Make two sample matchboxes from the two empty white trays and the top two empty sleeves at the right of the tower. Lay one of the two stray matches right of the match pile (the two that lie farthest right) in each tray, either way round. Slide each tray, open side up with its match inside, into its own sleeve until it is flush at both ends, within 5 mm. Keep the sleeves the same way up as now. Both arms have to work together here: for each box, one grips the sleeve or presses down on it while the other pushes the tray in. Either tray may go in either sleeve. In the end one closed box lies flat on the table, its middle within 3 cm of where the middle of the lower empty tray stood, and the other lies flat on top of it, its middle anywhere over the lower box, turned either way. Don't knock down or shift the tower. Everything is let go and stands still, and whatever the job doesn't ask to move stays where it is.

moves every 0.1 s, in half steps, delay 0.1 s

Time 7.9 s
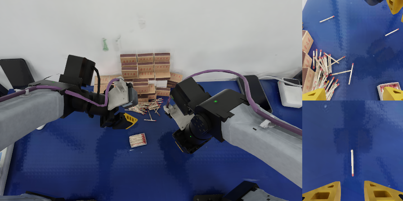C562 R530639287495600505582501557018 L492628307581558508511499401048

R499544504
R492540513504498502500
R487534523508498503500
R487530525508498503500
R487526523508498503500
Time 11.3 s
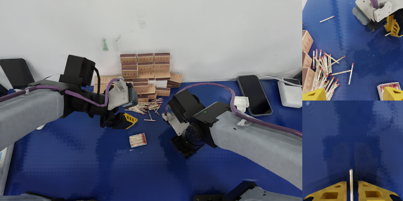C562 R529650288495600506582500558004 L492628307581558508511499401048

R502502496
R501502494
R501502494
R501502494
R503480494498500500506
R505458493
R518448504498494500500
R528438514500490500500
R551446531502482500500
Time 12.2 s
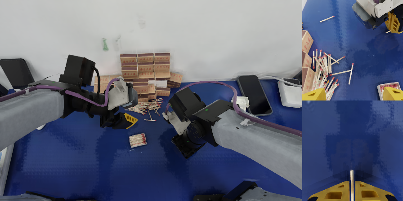C562 R531648289496600506581500558001 L492628307581558508511499401048

R564460534500474500500
R563468530498470500500
R558472534500464500500
R558476538498460500500
R560478538498462502500
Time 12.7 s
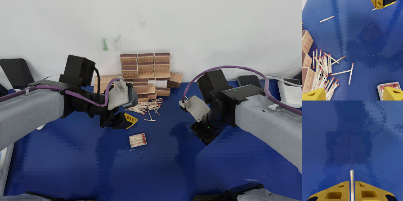C562 R545644297497600508576497565001 L492628307581558508511499401048

R559478540498460502500
R557476542499460504500
R553476541498460504500
R555476541497460506500
R555476541499460506500
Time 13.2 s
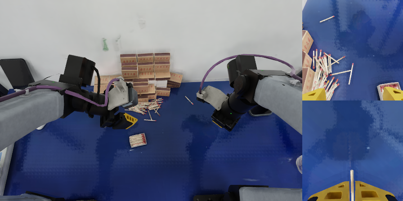C562 R560642308498600508564495577001 L492628307581558508511499401048

R555478539499462506500
R553478539499462506500
R552478539497462506500
R546478534497466506500
R529480522497472508500
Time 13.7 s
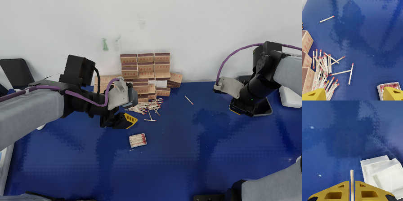C562 R574641318498600508549494587001 L492628307581558508511499401048

R521482513497476508500
R513482510495480509500
R513484510497482510500
R511484509497486508500
R506484503497488508500
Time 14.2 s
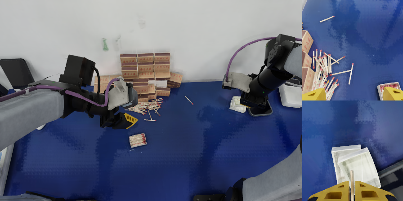C562 R582641323498600508537493592001 L492628307581558508511499401048

R504482502497490510500
R500484500497492510500
R498490500495494509500
R494496497495494509500
R494498497495496509500
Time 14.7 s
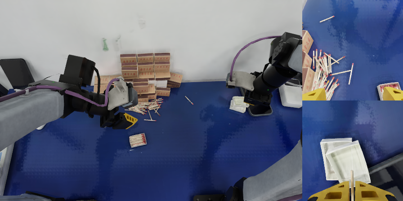C562 R584641325498600508534493594001 L492628307581558508511499401048

R492494497497496508500
R492488499499498508500
R492486499499498508500
R492486499499500508500
R492486499499500508500
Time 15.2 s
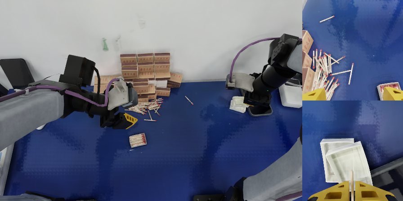C562 R585642325497600506532495595001 L492628307581558508511499401048

R492486499499500508500
R492488497499500508500
R491492495497500506500
R493496493
R497496496
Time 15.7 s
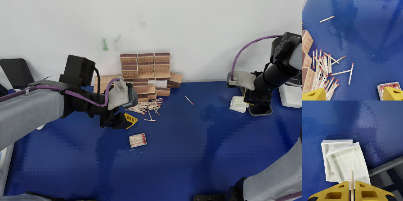C562 R584641325495600507532495595001 L492628307581558508511499401048

hold
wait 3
R491504505500496500500
R483506508500494500500
R485508508500494500500
R487512506498494502500
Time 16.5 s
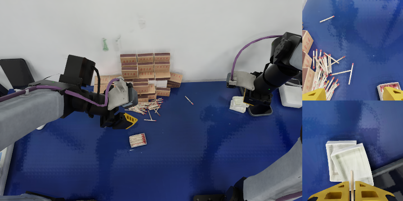C562 R583641324494600506532497595001 L492628307581558508511499401048

R491518505496496501500
R493516505
R493518505496498501500
R493518505496498501500
R493518505
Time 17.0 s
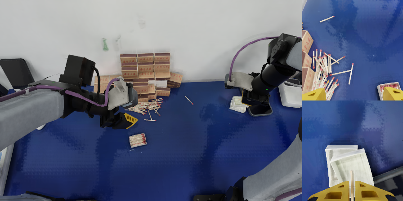C562 R583643325493600503531499595001 L492628307581558508511499401048

R492518503
R492516503496498501500
R493514505
R493512505
R492508503
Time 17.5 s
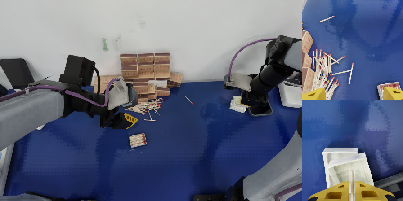C562 R583645325492600501531501595001 L492628307581558508511499401048

R492506501
R492506501
R492506501
R494506499
hold
